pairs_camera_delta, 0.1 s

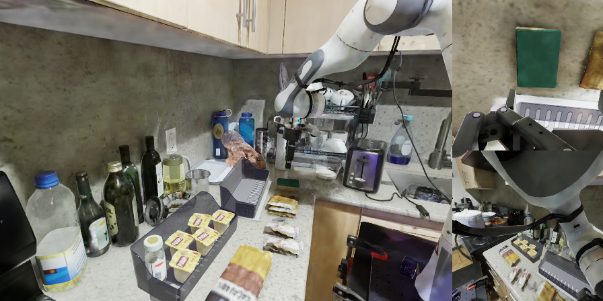R 263 61 1024, -7 95 32, -21 30 -93, 87. Camera 487, 1 -95 -31

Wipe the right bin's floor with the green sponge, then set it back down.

position x=-2 y=+3 z=+5 rotation rx=+0.0 ry=-0.6 rz=+0.4 grip=+1
